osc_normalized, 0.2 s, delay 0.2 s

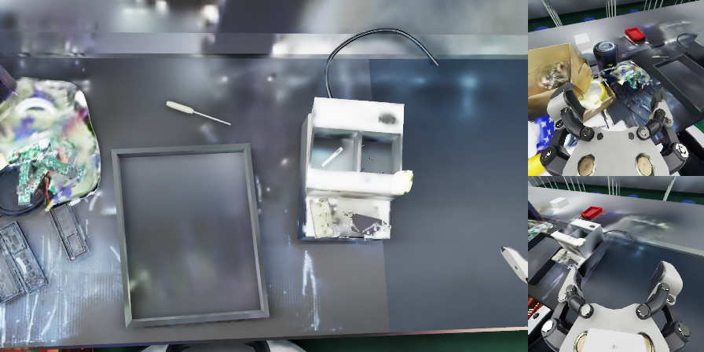R 356 -446 225, 90 36 -24, 37 -93 0, 120. L 353 452 235, 90 -35 -28, -37 -93 -2, 120. Camera 285 3 958, 20 -9 -98, -4 -100 9

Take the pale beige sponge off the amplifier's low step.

[0.018, 0.079, -0.003, -0.054, 0.196, -0.067, -1.00, 0.021, -0.239, -0.051, -0.028, 0.001, -0.190, -1.00]
